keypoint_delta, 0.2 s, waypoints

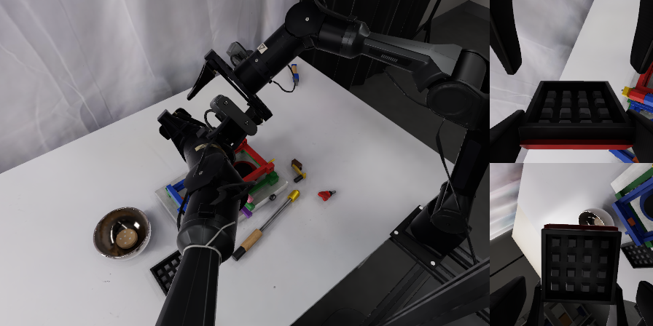R -61 416 442, -74 59 -33, 67 72 -21, 97. L -91 429 393, -27 50 83, 66 72 -21, 84. Camera 697, 0 79 61, 100 0 0

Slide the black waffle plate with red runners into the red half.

R495503496497497501502504500 L500500500490490503509510497
